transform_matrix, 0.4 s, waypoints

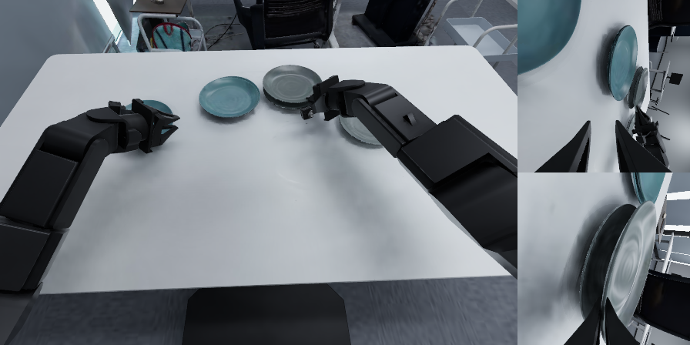R 751 -124 40, 66 47 -58, 48 33 81, 4. L 609 237 92, 66 -50 -56, 45 -34 83, 24. Base. Camera 219 27 518, 50 0 -86, 0 -100 0
right matrix: -0.577 0.480 0.660 0.751 0.816 0.331 0.474 -0.124 0.009 0.812 -0.583 0.040; gripper: 0.004
left matrix: 0.607 0.446 0.658 0.609 0.795 -0.339 -0.504 0.237 -0.002 0.828 -0.560 0.092; gripper: 0.024
base: 0.000 0.000 0.000

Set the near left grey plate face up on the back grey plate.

right matrix: -0.577 0.480 0.660 0.757 0.816 0.331 0.474 -0.122 0.009 0.812 -0.583 0.026; gripper: 0.016
left matrix: 0.611 0.435 0.662 0.599 0.792 -0.336 -0.510 0.277 0.001 0.835 -0.550 0.082
base: -0.001 0.000 0.000
